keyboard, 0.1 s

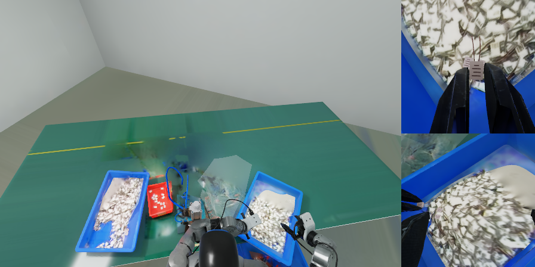R 438 877 247, -36 59 72, 92 9 38, 82. L 293 1011 267, 64 71 29, 36 6 -93, 9. Camera 1094, 2 74 67, 100 -2 0

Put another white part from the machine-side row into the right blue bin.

L> d2 f3 w2 x9
